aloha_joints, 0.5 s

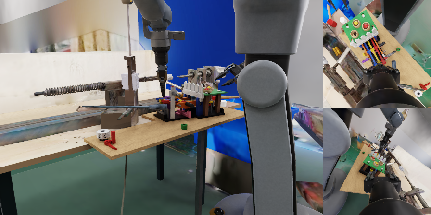R joints -89 -3 -27 120 -7 22 43, 204 -207 140, 63 64 -43, 76 -40 52, 44. L joints -23 -53 78 -109 8 9 64, 362 56 112, 0 -11 -99, -42 90 -10, 0. Camera -71 926 307, 44 -86 -25, -89 -45 0
[-0.409, -0.931, 1.365, -1.895, 0.134, 0.163, 1.124, 0.00, -1.554, -0.055, -0.467, 2.096, -0.129, 0.380, 0.743, 0.43]

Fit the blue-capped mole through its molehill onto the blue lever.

[-0.409, -0.931, 1.365, -1.895, 0.134, 0.163, 1.124, 0.00, -1.623, 0.133, -0.526, 2.067, -0.031, 0.383, 0.945, 0.43]
